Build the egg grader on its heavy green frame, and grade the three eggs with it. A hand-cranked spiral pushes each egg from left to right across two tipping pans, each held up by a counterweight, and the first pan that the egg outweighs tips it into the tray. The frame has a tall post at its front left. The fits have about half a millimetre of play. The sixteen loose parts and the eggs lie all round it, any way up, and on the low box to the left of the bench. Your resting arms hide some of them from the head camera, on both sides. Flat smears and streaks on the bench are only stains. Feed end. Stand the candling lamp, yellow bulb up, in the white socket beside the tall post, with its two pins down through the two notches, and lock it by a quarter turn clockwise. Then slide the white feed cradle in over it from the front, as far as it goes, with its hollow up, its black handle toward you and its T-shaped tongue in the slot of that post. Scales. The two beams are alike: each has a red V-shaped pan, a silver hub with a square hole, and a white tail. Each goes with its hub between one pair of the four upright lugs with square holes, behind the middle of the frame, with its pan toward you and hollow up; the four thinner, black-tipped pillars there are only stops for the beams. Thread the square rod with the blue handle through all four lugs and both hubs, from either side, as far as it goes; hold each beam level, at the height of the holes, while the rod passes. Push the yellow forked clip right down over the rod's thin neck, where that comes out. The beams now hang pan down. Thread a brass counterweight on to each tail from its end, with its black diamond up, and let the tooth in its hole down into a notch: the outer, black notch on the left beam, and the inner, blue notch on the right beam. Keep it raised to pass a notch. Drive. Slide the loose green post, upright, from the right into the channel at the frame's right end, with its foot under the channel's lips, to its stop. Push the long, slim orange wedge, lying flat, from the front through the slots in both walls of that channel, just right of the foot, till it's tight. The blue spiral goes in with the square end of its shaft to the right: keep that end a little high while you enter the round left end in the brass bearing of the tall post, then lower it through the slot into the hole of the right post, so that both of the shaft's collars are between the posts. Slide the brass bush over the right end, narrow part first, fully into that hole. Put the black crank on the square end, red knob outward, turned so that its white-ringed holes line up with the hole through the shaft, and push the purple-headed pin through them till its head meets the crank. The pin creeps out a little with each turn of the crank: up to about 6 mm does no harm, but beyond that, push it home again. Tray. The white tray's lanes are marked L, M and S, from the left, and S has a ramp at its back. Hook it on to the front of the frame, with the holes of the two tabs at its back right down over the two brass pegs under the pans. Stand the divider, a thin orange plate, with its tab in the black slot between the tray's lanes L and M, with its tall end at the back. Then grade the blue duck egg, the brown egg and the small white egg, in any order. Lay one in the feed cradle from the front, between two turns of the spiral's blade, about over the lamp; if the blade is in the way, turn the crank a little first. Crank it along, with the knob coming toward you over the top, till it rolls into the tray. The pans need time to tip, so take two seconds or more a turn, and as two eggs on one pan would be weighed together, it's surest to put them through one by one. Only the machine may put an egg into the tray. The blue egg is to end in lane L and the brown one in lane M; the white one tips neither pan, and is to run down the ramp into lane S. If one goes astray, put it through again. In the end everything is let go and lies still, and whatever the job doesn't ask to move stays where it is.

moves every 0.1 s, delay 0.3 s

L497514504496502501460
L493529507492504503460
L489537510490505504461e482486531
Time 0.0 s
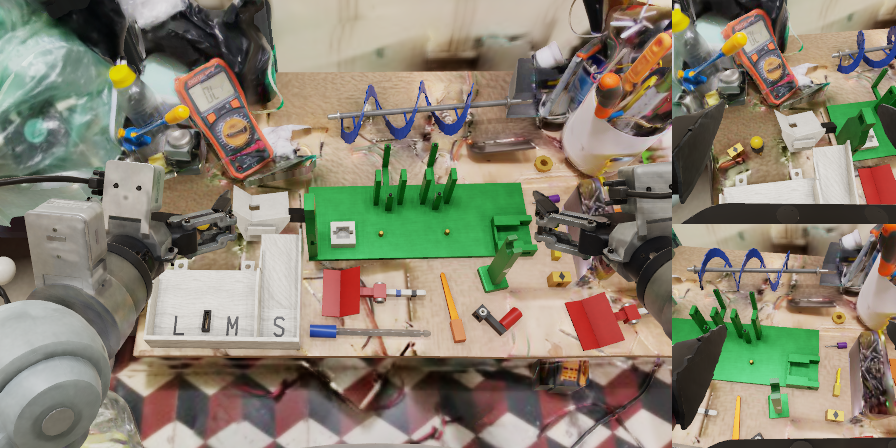C564 R562641330489557581599501512093e630600201 L456641330513557581599499485093e387602202

L493523506493503502479e480480528
L491522507494503503491
L494531507492504503500
L489538510490504504500e492493528
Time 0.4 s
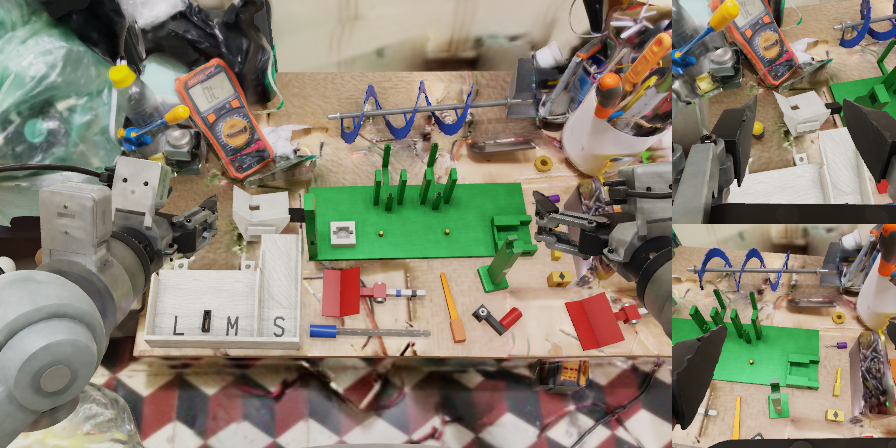C564 R562641330489557581599501512093e630600201 L454651333515566574598500480048e384600210

L493523506494503502500e489485524
L490522507495503503500
L493531506492504502500
L490530508492503503500e498496524
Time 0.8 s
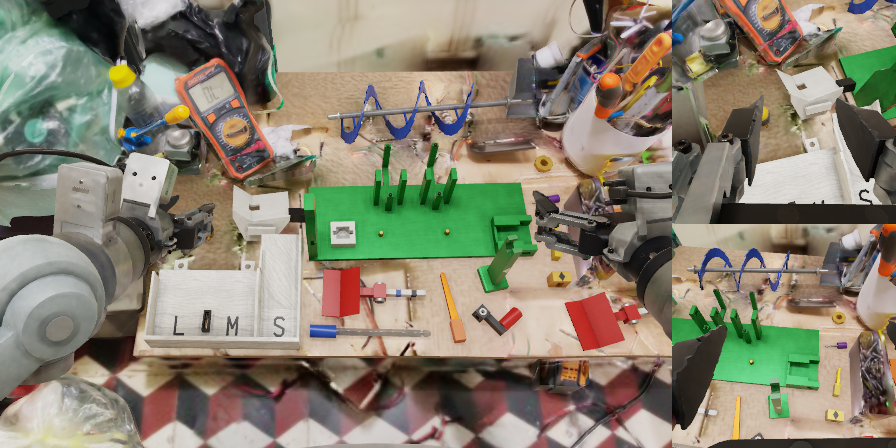C564 R562641330489557581599501512093e630600201 L451661336516574566597502474045e381597219

L490530509492503503500e497493528
L490533509491505503500
L491524506494502502500
L491521506495502503500e498492521
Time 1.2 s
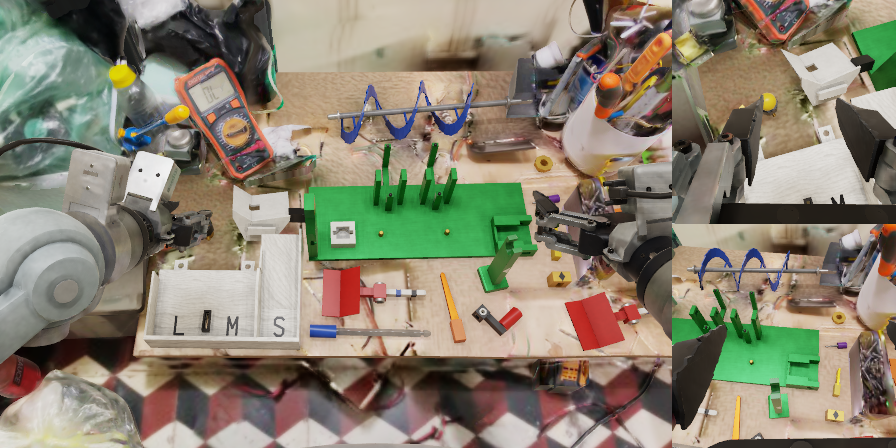C564 R562641330489557581599501512093e630600201 L450672339518581557595501468045e380595227

L494525505493504503500e497487530
L491517506495502502500
L491516505496501502500
L494519503495502502500
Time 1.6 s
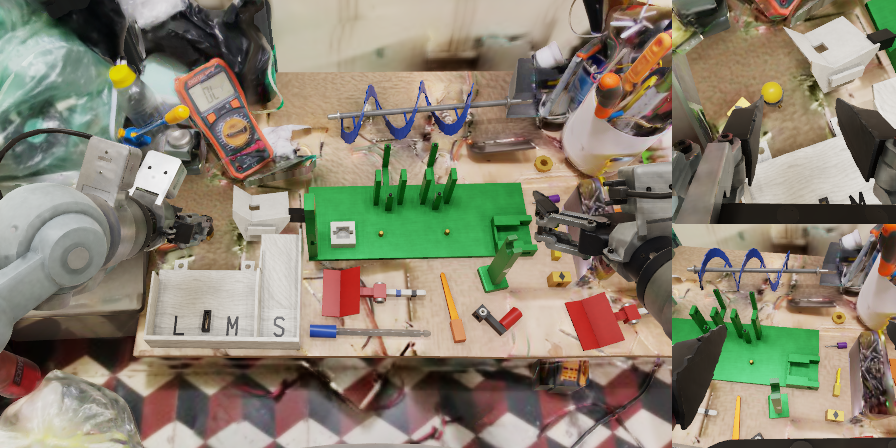C564 R562641330489557581599501512093e630600201 L448682341518586548593501463045e380594236

L495516503496502502500
L495513503497501501500
L497512502497501501500e501493516
L496512502497501501500e500491517
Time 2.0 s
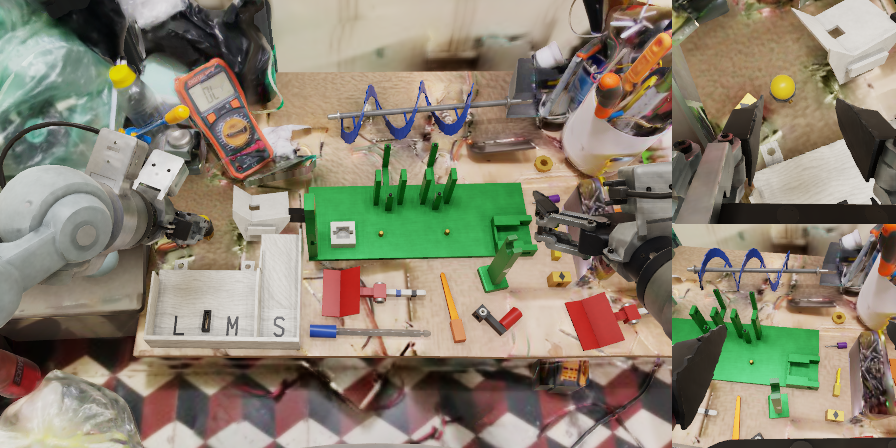C564 R562641330489557581599501512093e630600201 L445688343517589543592501461045e380591243

L496508503498501501500
L495507502498501501500
L498508501497501501500
L497508501e501491514
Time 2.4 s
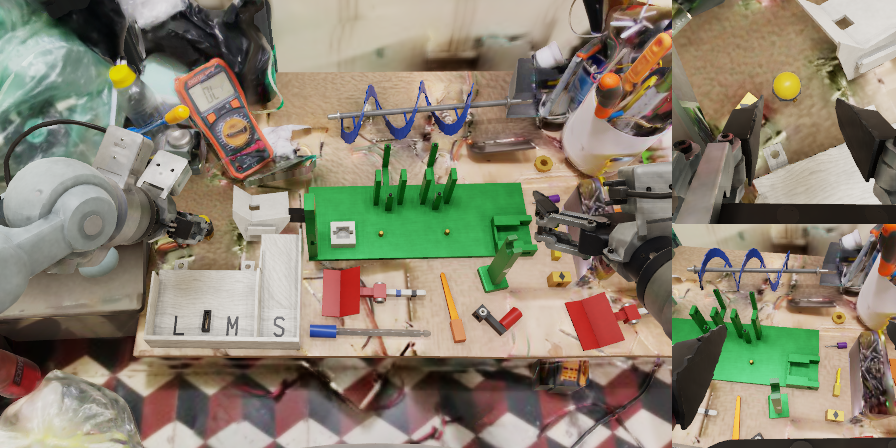C564 R562641330489557581599501512093e630600201 L444692344517590539591500460045e380589249

L497508502498501501500e500488515
L495506501
L497503501
hold
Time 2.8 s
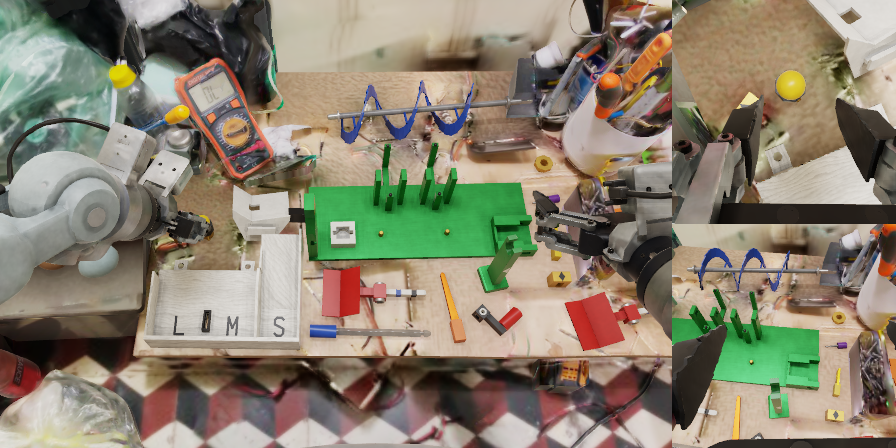C564 R562641330489557581599501512093e630600201 L444695344517592536591500458045e381588252

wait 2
L502509502500501500500
L504516505500503500500
L502514503
L498510504e503493513
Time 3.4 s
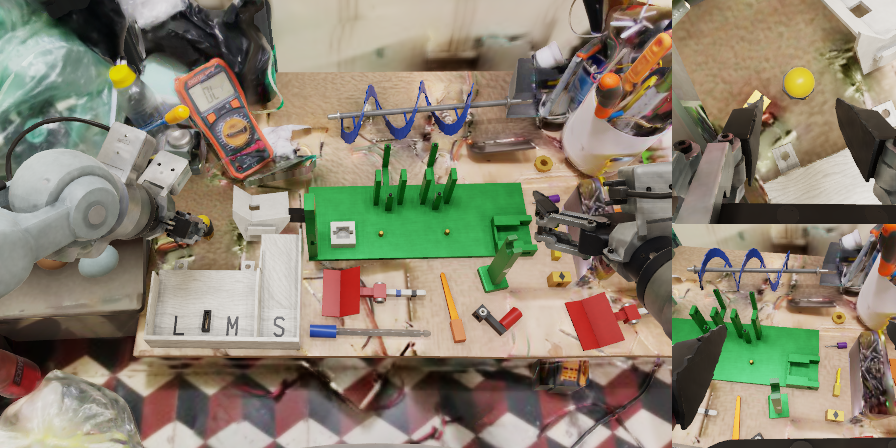C564 R562641330489557581599501512093e630600201 L444696345517592536590500457045e381587254

L499509504e502491515
L499510504
L499508502500501501500
L500506502
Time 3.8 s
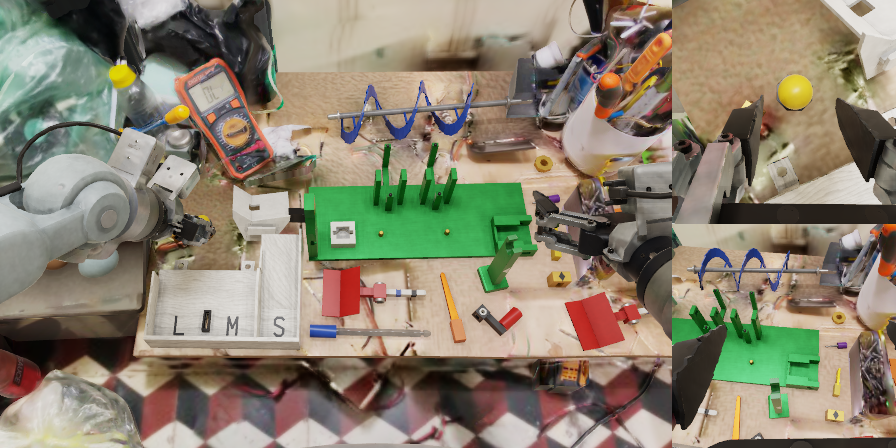C564 R562641330489557581599501512093e630600201 L445701346518592535589500455045e383587258

L500506503e503494510
L501507503e503493512
L499507503
L499505501
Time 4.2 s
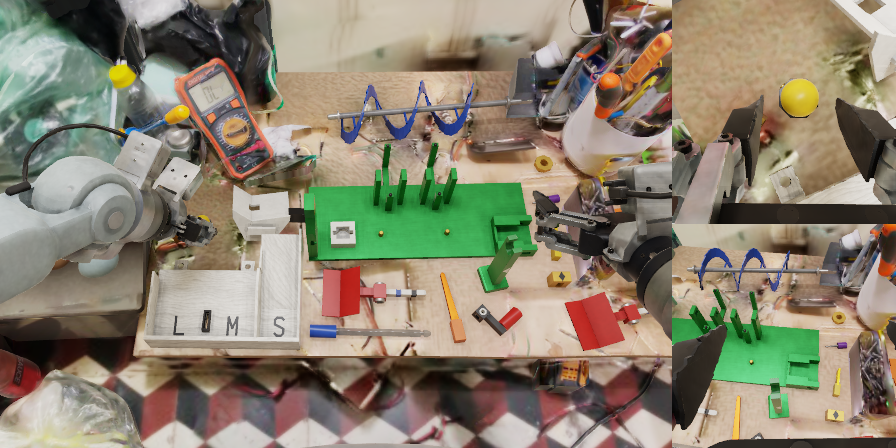C564 R562641330489557581599501512093e630600201 L446704347518592535589500455045e384587261

L499502500500500500460
L499501500500500500460e500492507
L499501500500500500464e500492507
L498500500500500501477
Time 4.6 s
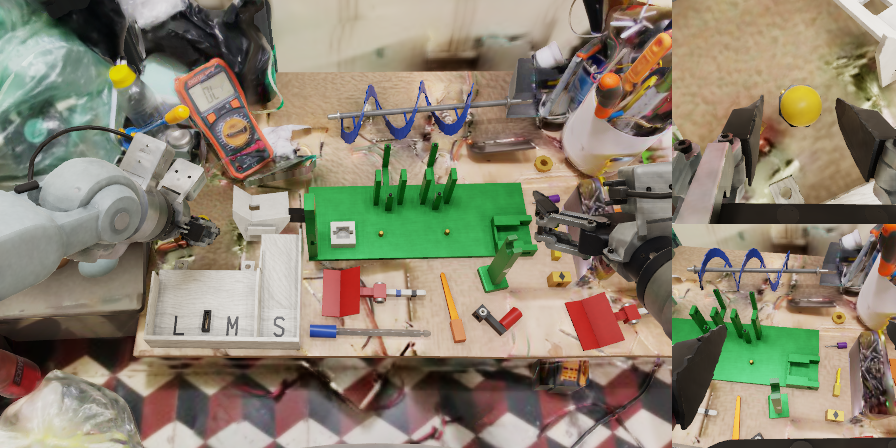C564 R562641330489557581599501512093e630600201 L446706348518592535589500455036e385585264

L499500499500500500476
L500500499499500500476
hold
hold
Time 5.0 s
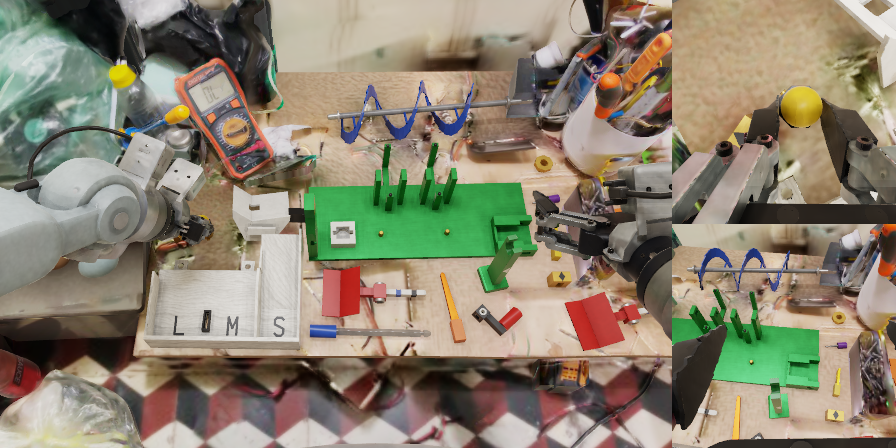C564 R562641330489557581599501512093e630600201 L445706348518592535589500455024e385584265

hold
hold
L502487500500499500490
L503474500500498500490
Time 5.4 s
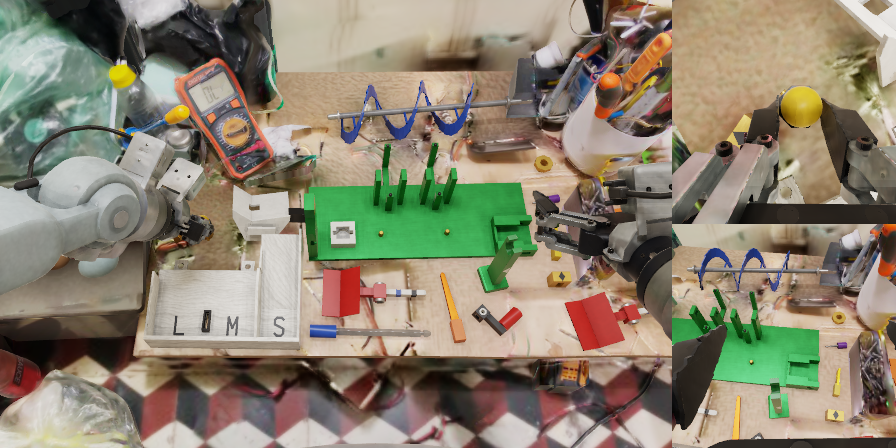C564 R562641330489557581599501512093e630600201 L445706348518592535589500455024e385583265

L514459502501492500490
L523453502501487499490
L533448499501487498490e499489505
L530446500501486499490e501488510
L530445500502485500490
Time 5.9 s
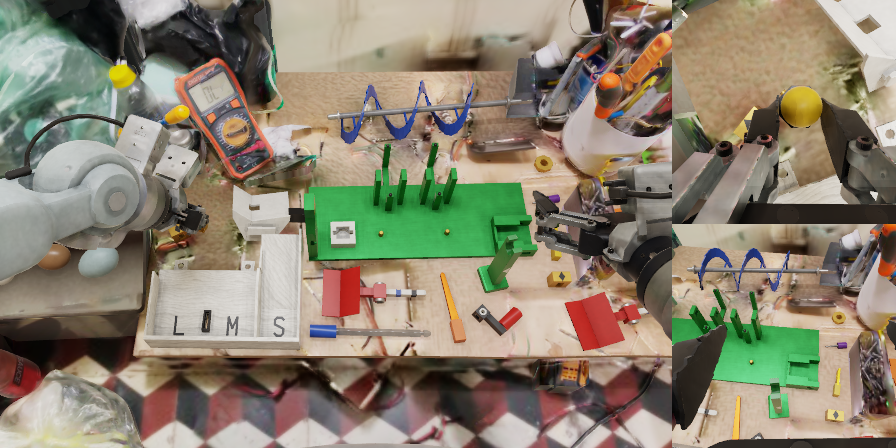C564 R562641330489557581599501512093e630600201 L448693348513593536594500466024e383580264

L532447499501485499490
L537449499501485499490
L538451501502484499490
L541467499501486499490
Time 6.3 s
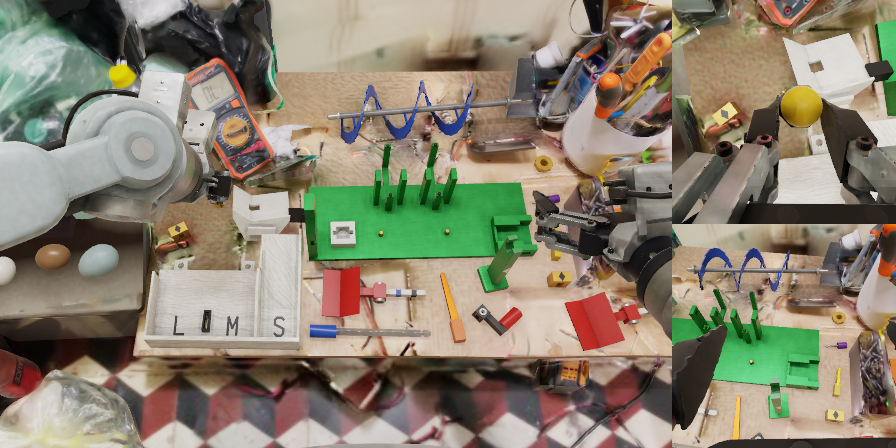C564 R562641330489557581599501512093e630600201 L459673347504593537599500489024e386578269

L539482500501488499490
L537491499500489499490e531502532
L535495500500488500490e533498532
L534497501501489501490
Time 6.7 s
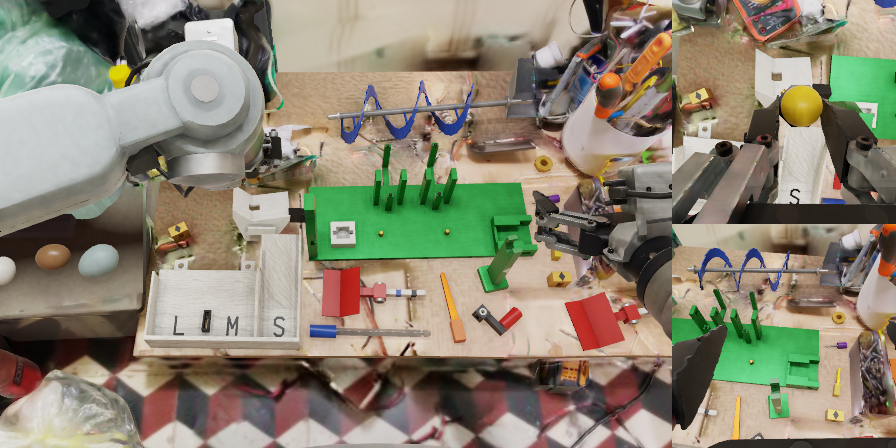C564 R562641330489557581599501512093e630600201 L474659347496592539599500511024e395580280

L535501499500489501490
L521501500500493500490e524492520
L519509500500491500490e524491519
L519517502500486501490
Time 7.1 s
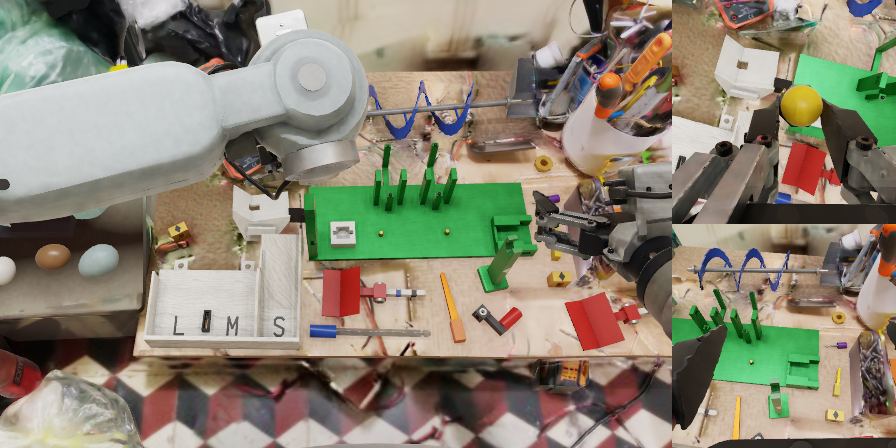C564 R562641330489557581599501512093e630600201 L489658346490592538596500527024e409582291

L522518499500489501490
L509525500500489501490e523501510
L502532501500488501490e520502507
L500529501500491501490
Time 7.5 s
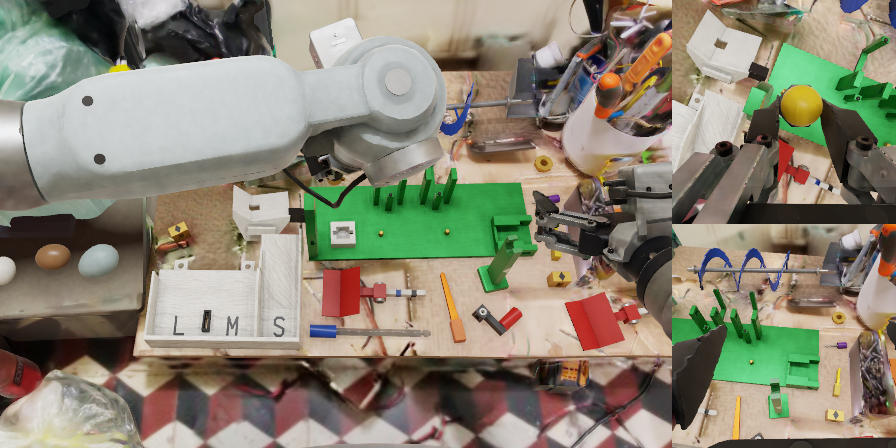C564 R562641330489557581599501512093e630600201 L498663346485592536591499541024e421582298

L499530500500491500490
L499534500500490500490e516507502
L498535499499490501490e517505503
L496530502500491501490
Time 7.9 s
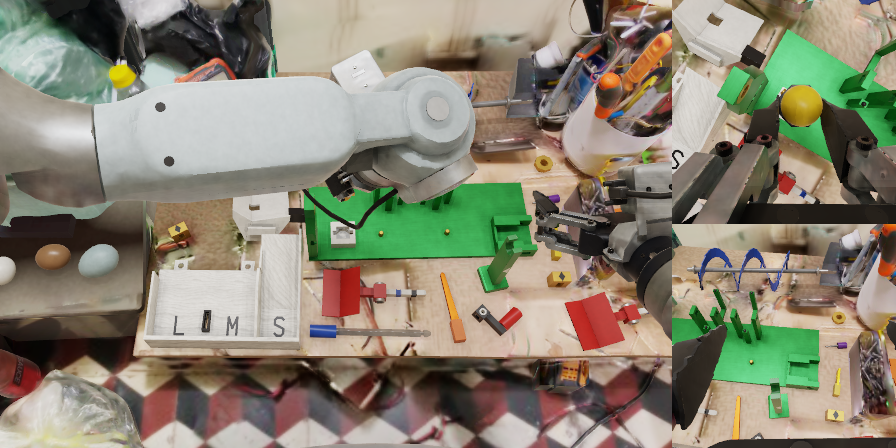C564 R562641330489557581599501512093e630600201 L499674346480592534585499553025e429584300

L497527502500491500490
L497526498499492501490
L499516500500495500490
L499512500500496500490e507499502
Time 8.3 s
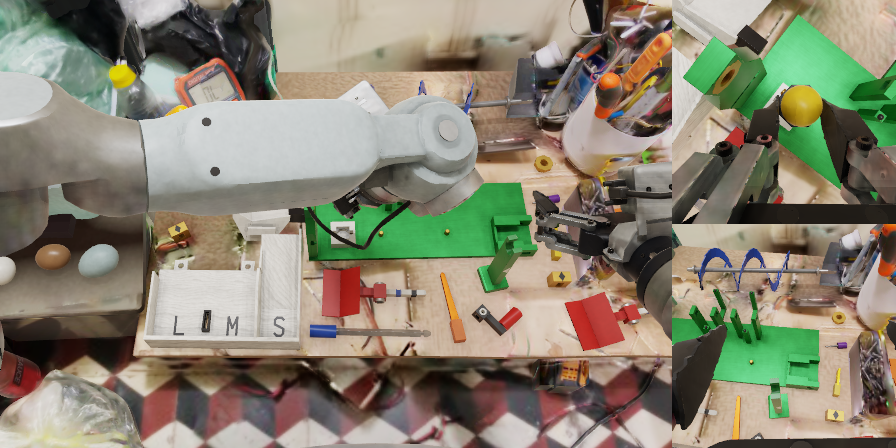C564 R562641330489557581599501512093e630600201 L499687346476592530577499564025e435587300

L498512500500496500490e507498503
L498510501501497501490
L498508501
L500508499500498500490
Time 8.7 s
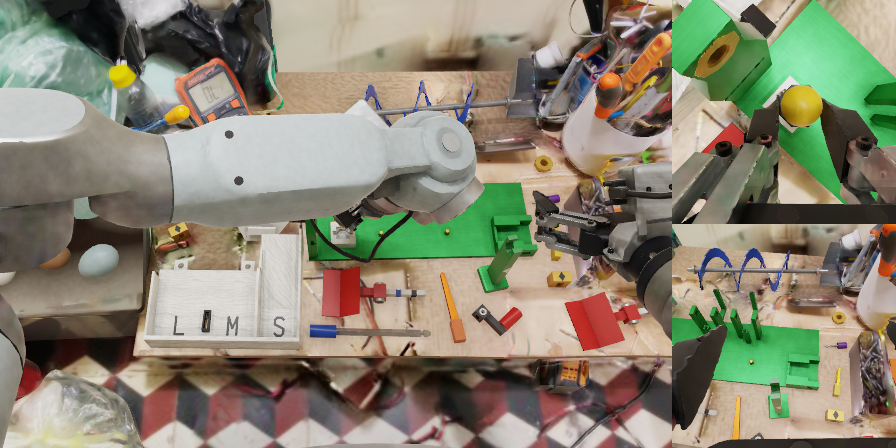C564 R562641330489557581599501512093e630600201 L499693346474592528573500569025e438590300

L499508500
L499508499500497500490
L500508499
L501506500
